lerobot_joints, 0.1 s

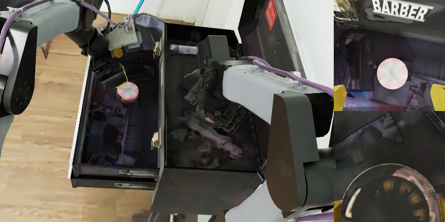R joints 5 88 50 -33 17 47, 317 -253 55, 34 -27 -90, -70 -71 -5, 81. L joints -20 135 109 -46 32 57, 457 -31 46, 7 -59 -80, -99 -12 1, 82. Camera -121 -3 700, 55 -17 -82, -9 -99 14
{"right_j1.pos": 4.8, "right_j2.pos": 87.6, "right_j3.pos": 49.5, "right_j4.pos": -32.8, "right_j5.pos": 17.2, "right_j6.pos": 47.0, "right_grip.pos": 87, "left_j1.pos": -20.1, "left_j2.pos": 134.5, "left_j3.pos": 109.0, "left_j4.pos": -45.9, "left_j5.pos": 32.5, "left_j6.pos": 57.3, "left_grip.pos": 89}

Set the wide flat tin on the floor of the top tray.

{"right_j1.pos": 4.5, "right_j2.pos": 88.7, "right_j3.pos": 46.8, "right_j4.pos": -27.3, "right_j5.pos": 22.2, "right_j6.pos": 45.3, "right_grip.pos": 74, "left_j1.pos": -21.7, "left_j2.pos": 137.6, "left_j3.pos": 108.5, "left_j4.pos": -46.0, "left_j5.pos": 27.2, "left_j6.pos": 59.0, "left_grip.pos": 89}
